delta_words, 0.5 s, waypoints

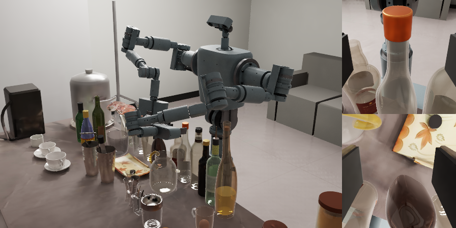R -101 739 1722, -10 98 -15, -84 0 54, 52. L 30 661 1612, 57 26 78, 81 0 -59, 70. Camera 958, 0 34 94, 100 0 0

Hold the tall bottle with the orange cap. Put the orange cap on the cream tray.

R right 112 up 118 near 22 tipnear 6 ccw 20 tipleft 2 close 1 L left 2 up 2 away 2 tipaway 0 close 1
